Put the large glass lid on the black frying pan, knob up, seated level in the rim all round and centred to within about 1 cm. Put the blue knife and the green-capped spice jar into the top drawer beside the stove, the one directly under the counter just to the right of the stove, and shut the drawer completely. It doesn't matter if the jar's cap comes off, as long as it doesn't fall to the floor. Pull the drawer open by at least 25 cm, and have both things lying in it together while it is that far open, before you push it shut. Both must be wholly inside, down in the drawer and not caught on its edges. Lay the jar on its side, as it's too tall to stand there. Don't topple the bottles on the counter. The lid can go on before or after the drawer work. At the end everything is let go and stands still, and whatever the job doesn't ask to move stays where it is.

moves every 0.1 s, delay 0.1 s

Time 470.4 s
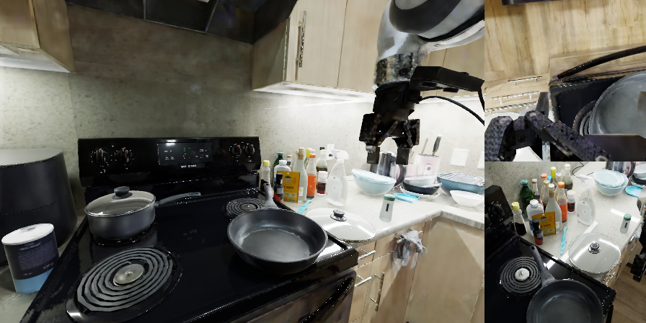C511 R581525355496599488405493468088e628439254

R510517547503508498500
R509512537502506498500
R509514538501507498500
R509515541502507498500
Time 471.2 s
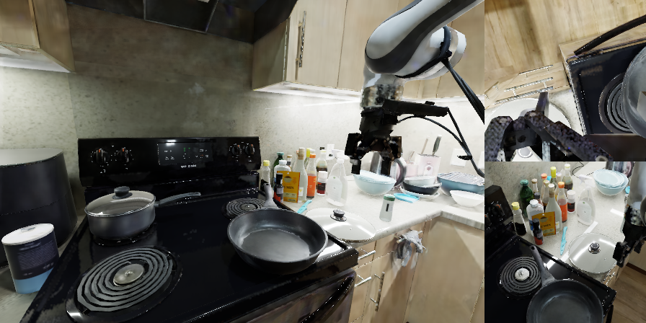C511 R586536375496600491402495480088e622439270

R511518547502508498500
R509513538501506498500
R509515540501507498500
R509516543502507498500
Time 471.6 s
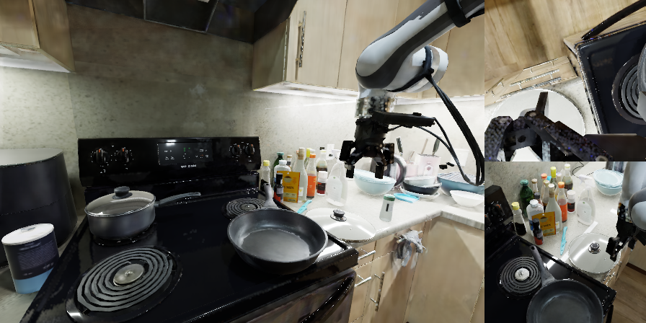C511 R588541384497600492401496486088e620440278

R510518547503508498500
R508514538502506498500
R509515539501507498500
R509516542502507498500
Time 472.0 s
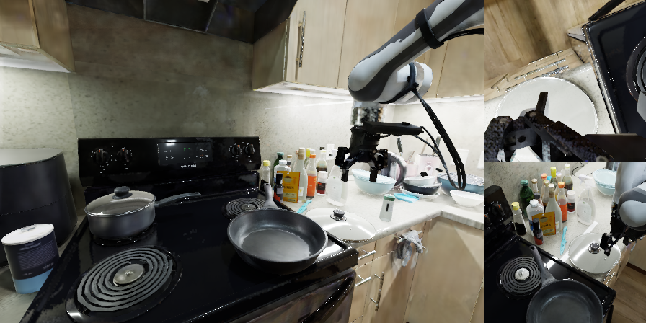C511 R590547394497600494400497492088e618443287

R510519548502508498500
R508515539502506499500
R508516541502507499500
R508517543502508499500
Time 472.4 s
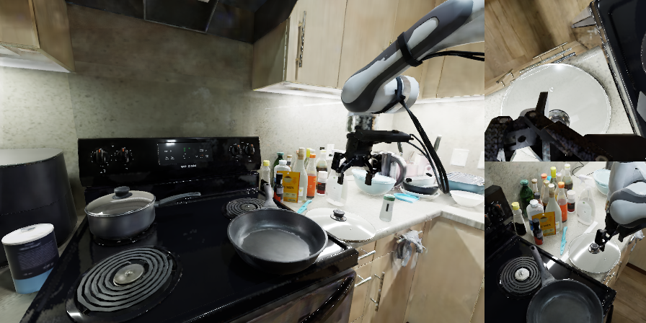C511 R593553404498600495400498498088e615447296

R509519548502509499500
R506514538501507500500
R506516540501507500500
R506517543502507500500
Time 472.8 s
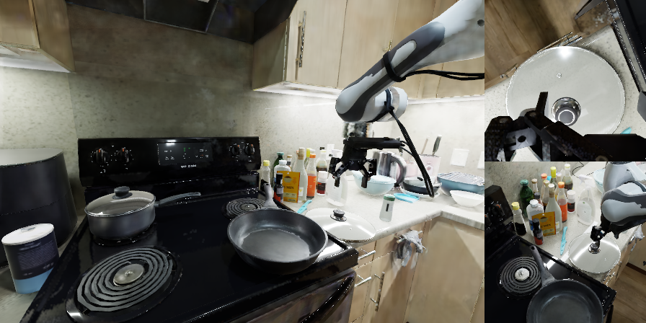C511 R596558414500600496400500505088e614451305

R507518546502508500500
R505515539502507500500
R505514537502506501500
R503512533502506501500
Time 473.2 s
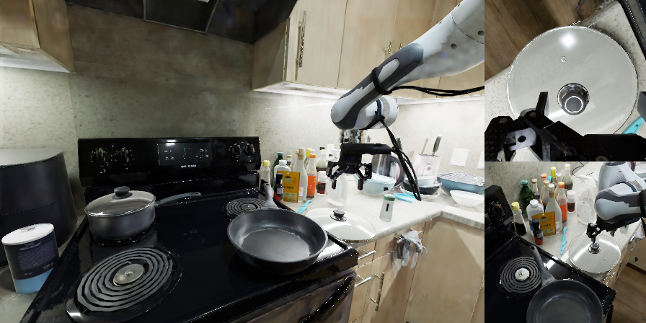C511 R598563423500600498401501510088e612457312

R503509531502505501500
R503508528502505501500
R502506525501504501500
R502505521501504501500
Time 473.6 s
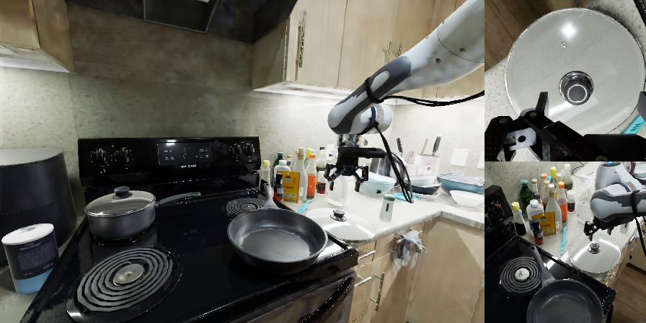C511 R599566428500600499401501513088e612460317

R502504519501504501500
R502503517501504500500
R502502516501503500500
R502502516501503501500
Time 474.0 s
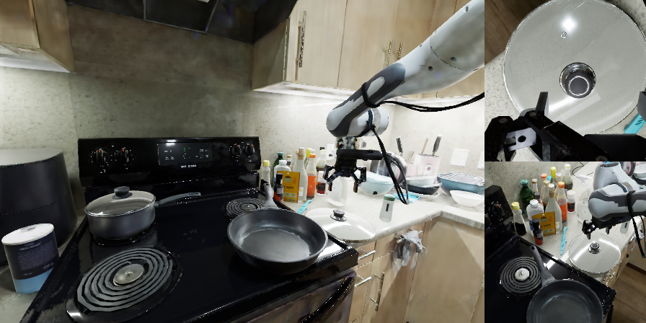C511 R600568432501600499401501515088e612463319

R501501513
R501500510
R500499508
R500498507
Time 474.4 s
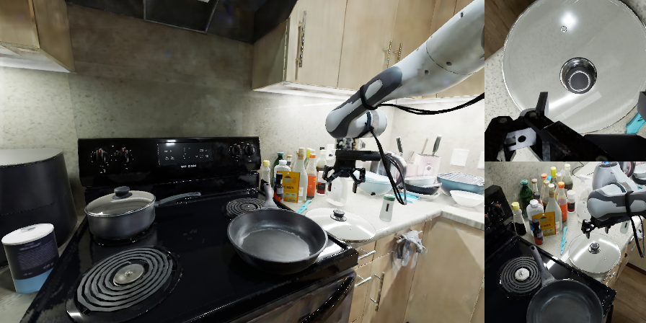C511 R600569434501600500401501516088e612465321

R500498507
R500498506
R500499505
R501499503
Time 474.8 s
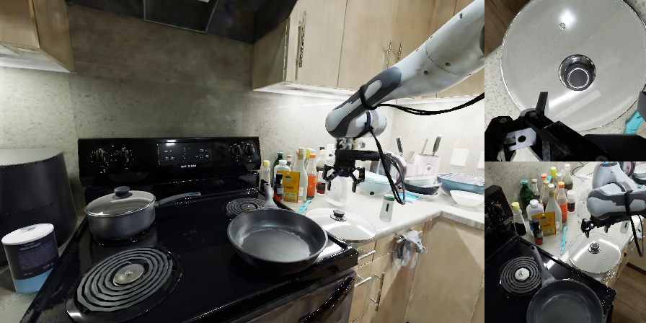C511 R600569435500600501401500517088e612465321

hold
hold
R500500498
R500500497
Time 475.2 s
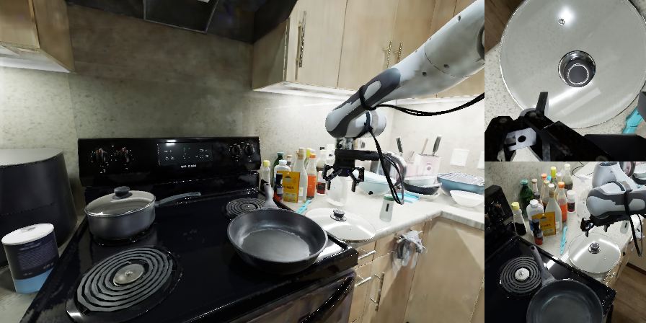C511 R601569436499600501402499518088e612466322

R500499497
R500499498
hold
hold
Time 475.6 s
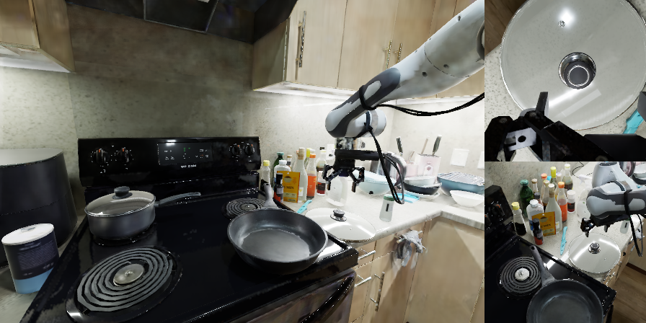C511 R601569436500600500402500518088e612466322

R501514501500500500483
R503529502500500500483
R505543504500500500486
R505548507
